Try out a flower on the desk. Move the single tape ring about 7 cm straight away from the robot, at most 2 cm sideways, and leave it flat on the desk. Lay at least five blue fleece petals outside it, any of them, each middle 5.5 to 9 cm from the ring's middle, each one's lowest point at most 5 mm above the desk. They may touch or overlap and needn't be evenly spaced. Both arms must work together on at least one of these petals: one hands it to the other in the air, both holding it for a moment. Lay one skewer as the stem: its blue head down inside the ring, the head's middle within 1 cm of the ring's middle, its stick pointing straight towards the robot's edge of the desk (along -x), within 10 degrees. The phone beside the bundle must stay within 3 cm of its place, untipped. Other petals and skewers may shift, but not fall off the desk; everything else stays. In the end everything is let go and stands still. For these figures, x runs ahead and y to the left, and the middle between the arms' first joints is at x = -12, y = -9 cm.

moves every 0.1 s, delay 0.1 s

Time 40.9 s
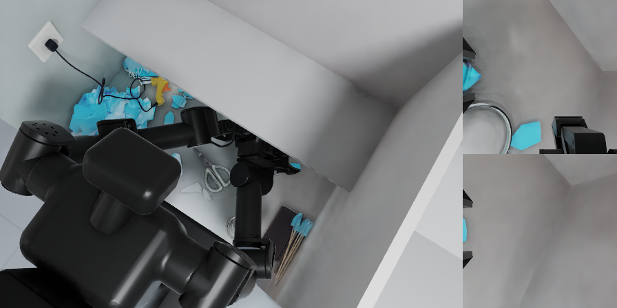C575 R555840328570571497495500400041e508781246 L533853348576564496494501400033e420775325

hold
hold
hold
L500499500499499500514
L500499500499499500513
L493491501500498500511
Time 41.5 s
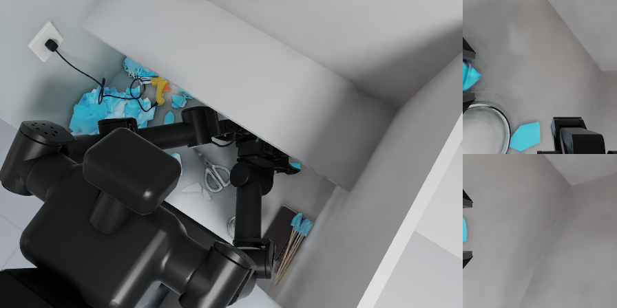C575 R555840328570571497495500400041e508781246 L533853348576565496495500400041e418775325

L487482502
L476478508500488499500e457510505
L468480513500478499500e453511496
L464487511500474500500
L466491510499471500500
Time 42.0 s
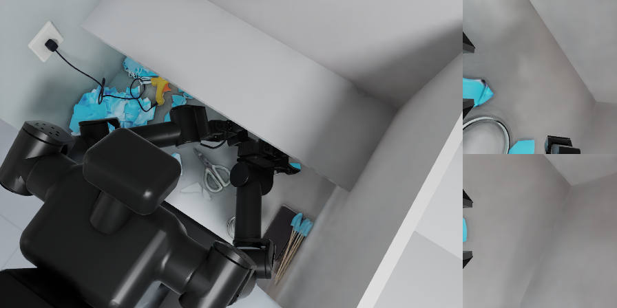C575 R555840328570571497495500400041e508781246 L522844354574564519523502403044e405779322

L467496510498470499500
L469499510498470499500e486508469
L469503509498470499500e491505472
L470503512499470499500
L473505510499472499500
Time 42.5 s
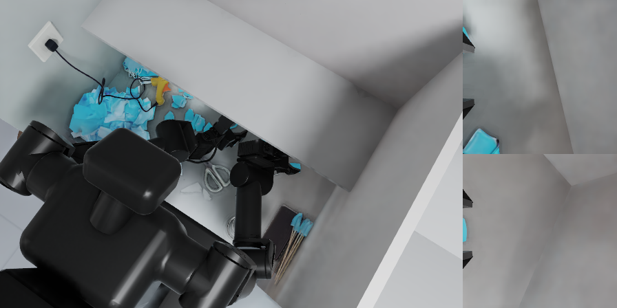C575 R555840328570571497495500400041e508781246 L505844362554564555570502429044e398783308

L475506507498475499500
L481505506499481499500e501500494
L486504505499486499500e499500505
L493501505501494500500
L499498503
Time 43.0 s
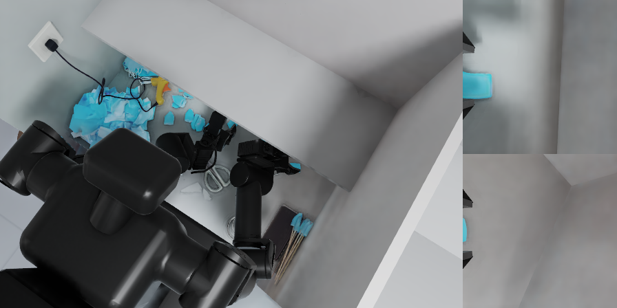C575 R555840328570571497495500400041e508781246 L496846365536564568588500453044e399784301

L501498501
L500498501
L500498501
L501498502
L500498501
L500499501
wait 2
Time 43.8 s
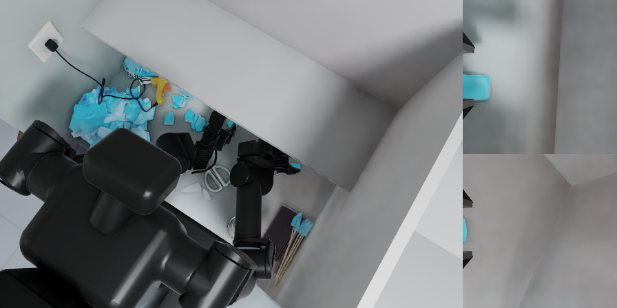C575 R555840328570571497495500400041e508781246 L497846365536564568588500453044e399784303

hold
L506506503500506500500
L512511506499512500500
L512513510500511501500
L511513512501508501500e505496531
L509511509501504500500e505496527
L505507511
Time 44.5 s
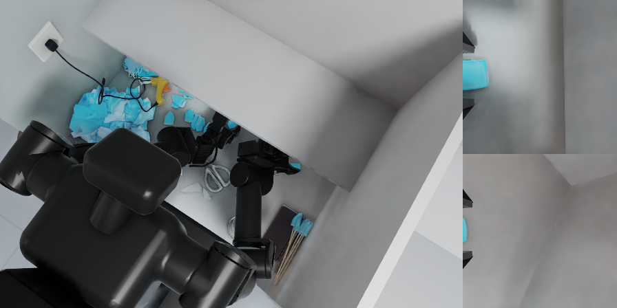C575 R555840328570571497495500400041e508781246 L501853369545565561581500441044e400783310

L504502505
L503500500
L502500498
L502500498
L502500498
L502499499
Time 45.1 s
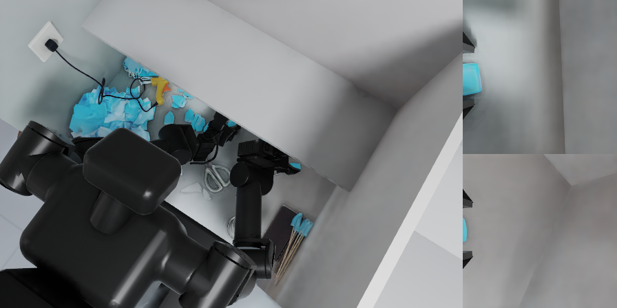C575 R555840328570571497495500400041e507781246 L502853370545564562580501441044e401782313

hold
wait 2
R500499502e491502501
R500499502e475504502
R499502498e470505502
R498504495e482503500
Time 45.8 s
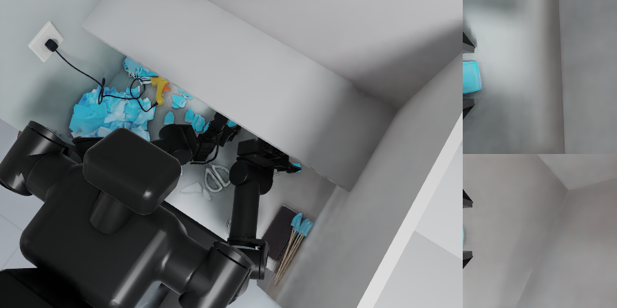C575 R555839329571571497496500400041e503782247 L502853370545564562580500440044e401782313

R499503496
hold
hold
hold
R500500500500500500510 L500500500500500500460
R500500500500500500510 L500500500500500500460
